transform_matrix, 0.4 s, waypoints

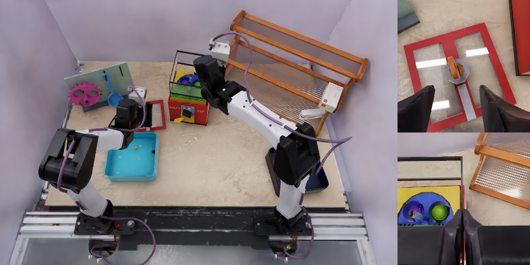R 475 -59 255, 92 -11 -37, -15 -99 -6, 2. L 422 213 69, 85 -13 -50, -16 -99 -1, 57. Camera -155 3 963, 48 -2 -88, 0 -100 2
right matrix: 0.359 -0.145 0.922 0.475 -0.113 -0.987 -0.112 -0.059 0.927 -0.064 -0.371 0.255; gripper: 0.002
left matrix: 0.495 -0.155 0.855 0.422 -0.083 -0.988 -0.132 0.213 0.865 -0.005 -0.502 0.069; gripper: 0.057

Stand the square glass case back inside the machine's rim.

right matrix: 0.362 -0.149 0.920 0.473 -0.109 -0.987 -0.117 -0.058 0.926 -0.058 -0.374 0.229; gripper: 0.000
left matrix: 0.495 -0.156 0.855 0.422 -0.083 -0.988 -0.132 0.213 0.865 -0.005 -0.502 0.069
